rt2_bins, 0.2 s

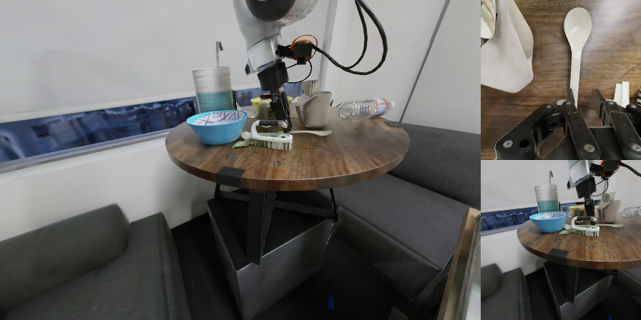R 488 125 24, -27 -19 -95, -57 82 0, 29. Camera 184 489 168, 74 -47 -47, -57 -82 -7

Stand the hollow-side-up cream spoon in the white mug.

0 127 128 123 128 128 127 171
